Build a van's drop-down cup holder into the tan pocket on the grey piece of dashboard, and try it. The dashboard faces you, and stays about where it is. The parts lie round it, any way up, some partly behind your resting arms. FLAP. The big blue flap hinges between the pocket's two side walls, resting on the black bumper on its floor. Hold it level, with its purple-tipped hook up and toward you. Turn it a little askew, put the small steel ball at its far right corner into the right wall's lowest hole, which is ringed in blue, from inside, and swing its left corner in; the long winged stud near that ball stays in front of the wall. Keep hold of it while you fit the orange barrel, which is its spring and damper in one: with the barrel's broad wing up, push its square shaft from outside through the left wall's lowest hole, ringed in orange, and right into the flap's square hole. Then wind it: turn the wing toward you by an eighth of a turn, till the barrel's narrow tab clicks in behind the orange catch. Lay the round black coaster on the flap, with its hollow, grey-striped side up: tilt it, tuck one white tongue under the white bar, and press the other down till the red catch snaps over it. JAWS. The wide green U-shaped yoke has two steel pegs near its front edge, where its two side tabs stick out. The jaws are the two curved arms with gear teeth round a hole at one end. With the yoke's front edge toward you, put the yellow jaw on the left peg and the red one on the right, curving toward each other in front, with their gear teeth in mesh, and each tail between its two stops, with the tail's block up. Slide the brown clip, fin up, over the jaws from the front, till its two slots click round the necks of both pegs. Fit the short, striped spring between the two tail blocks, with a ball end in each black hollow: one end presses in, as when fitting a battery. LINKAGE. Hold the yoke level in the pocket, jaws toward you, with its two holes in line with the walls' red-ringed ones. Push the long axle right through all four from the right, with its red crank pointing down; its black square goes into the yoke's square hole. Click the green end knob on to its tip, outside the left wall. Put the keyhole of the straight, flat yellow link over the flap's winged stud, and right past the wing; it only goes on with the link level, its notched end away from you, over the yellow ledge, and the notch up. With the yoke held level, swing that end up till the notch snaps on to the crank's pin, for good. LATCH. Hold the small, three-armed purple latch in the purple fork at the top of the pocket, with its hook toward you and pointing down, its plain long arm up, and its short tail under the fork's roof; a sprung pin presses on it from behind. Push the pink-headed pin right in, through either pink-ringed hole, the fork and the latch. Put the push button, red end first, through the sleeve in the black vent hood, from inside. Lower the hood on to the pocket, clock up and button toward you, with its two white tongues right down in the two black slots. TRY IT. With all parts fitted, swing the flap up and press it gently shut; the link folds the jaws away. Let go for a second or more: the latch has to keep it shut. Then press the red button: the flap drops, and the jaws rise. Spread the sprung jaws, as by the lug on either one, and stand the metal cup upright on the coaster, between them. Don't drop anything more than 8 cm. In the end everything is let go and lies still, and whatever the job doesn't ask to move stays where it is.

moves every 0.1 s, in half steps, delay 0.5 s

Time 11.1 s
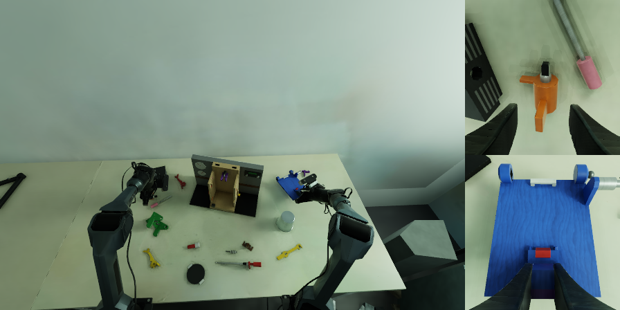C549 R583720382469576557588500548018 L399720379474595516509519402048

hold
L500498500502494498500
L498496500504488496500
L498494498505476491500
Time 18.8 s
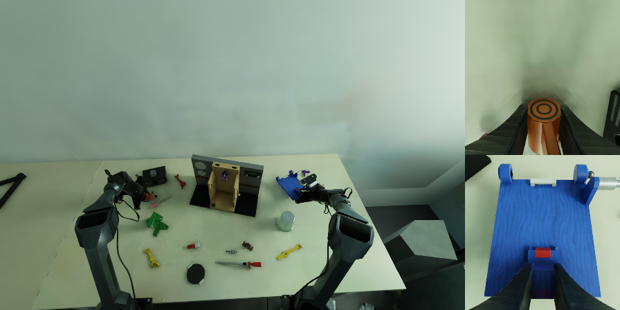C549 R583720382469576557588500548018 L393732380515597519486483598028

L500482498
L500462498
L500440498
L498418500
L496432504
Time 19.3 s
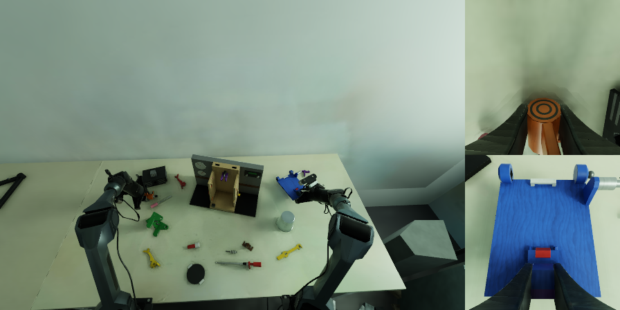C549 R583720382469576557588500548018 L393732380515597519487483598028

L496454504
L496476504
L496482502
L496482504
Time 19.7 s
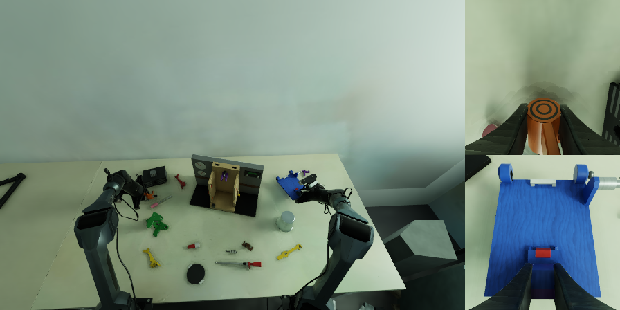C549 R583720382469576557588500548018 L393727379515597518488484598028

L496482504
L496484504
L496488504
L498494502
